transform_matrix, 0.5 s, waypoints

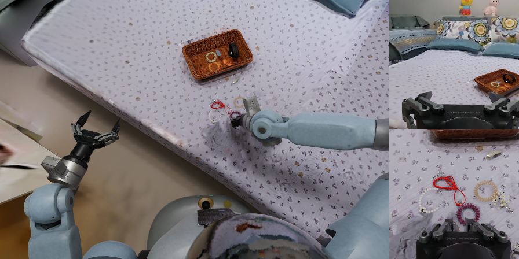R 470 -138 44, 43 14 -89, 30 -95 0, 23. L 419 318 264, 92 -29 -26, -29 -96 3, 104. Camera 123 46 926, 33 -2 -94, -5 -100 0
right matrix: 0.847 0.305 0.435 0.470 0.271 -0.952 0.139 -0.138 0.456 0.000 -0.890 0.044; gripper: 0.023
left matrix: 0.259 -0.293 0.920 0.419 -0.051 -0.956 -0.290 0.318 0.965 0.029 -0.262 0.264; gripper: 0.104

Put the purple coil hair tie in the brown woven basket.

right matrix: 0.847 0.305 0.435 0.482 0.272 -0.952 0.138 -0.138 0.456 0.001 -0.890 0.023; gripper: 0.024
